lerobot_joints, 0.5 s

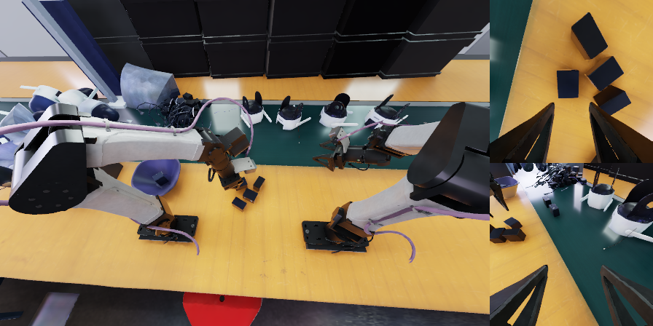R joints -28 88 42 -39 -59 -84, 279 -267 115, 45 73 -51, 85 -52 0, 72. L joints -50 85 47 -41 5 15, 164 63 69, 5 -20 -98, -91 -41 4, 48. Camera -93 -5 594, 54 5 -84, 5 -100 -3
{"right_j1.pos": -28.3, "right_j2.pos": 88.4, "right_j3.pos": 42.1, "right_j4.pos": -38.5, "right_j5.pos": -59.1, "right_j6.pos": -83.7, "right_grip.pos": 81, "left_j1.pos": -49.9, "left_j2.pos": 84.8, "left_j3.pos": 47.0, "left_j4.pos": -41.3, "left_j5.pos": 5.2, "left_j6.pos": 14.9, "left_grip.pos": 53}

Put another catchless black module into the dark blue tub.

{"right_j1.pos": -28.3, "right_j2.pos": 88.4, "right_j3.pos": 42.1, "right_j4.pos": -38.5, "right_j5.pos": -59.1, "right_j6.pos": -83.7, "right_grip.pos": 81, "left_j1.pos": -50.6, "left_j2.pos": 85.1, "left_j3.pos": 48.4, "left_j4.pos": -40.0, "left_j5.pos": 3.8, "left_j6.pos": 14.7, "left_grip.pos": 54}
